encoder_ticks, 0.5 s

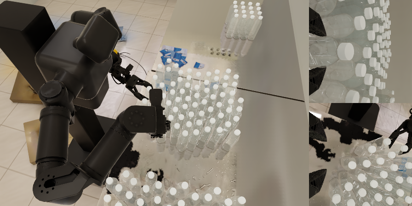R joints 90 -115 -103 -137 -34 54 70, 331 -130 327, -11 36 -93, 96 27 0, 57. L joints 66 23 -8 -129 3 -14 9, 225 166 131, 91 -24 -34, -25 -97 0, 59. Camera 431 -526 1148, -14 53 -84, 97 26 0
3073,736,871,493,1662,2660,2846,57,2802,2315,1959,583,2082,1886,2152,59

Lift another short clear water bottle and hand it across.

3073,736,871,493,1662,2660,2846,58,2931,2337,2009,390,2086,1962,2165,86
